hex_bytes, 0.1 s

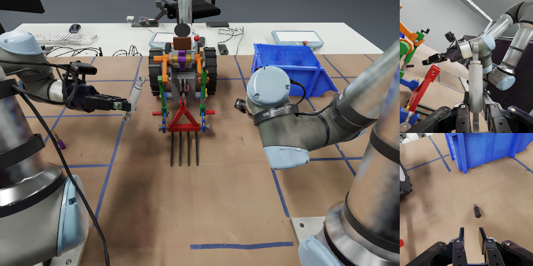R 183 470 564, 17 75 64, 92 10 -37, 25. L -180 375 479, 96 -2 -28, -25 -54 -81, 21. Camera 562, 1 70 71, 100 -1 0

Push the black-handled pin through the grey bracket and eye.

800800800800800800B85800800800800800800FEB
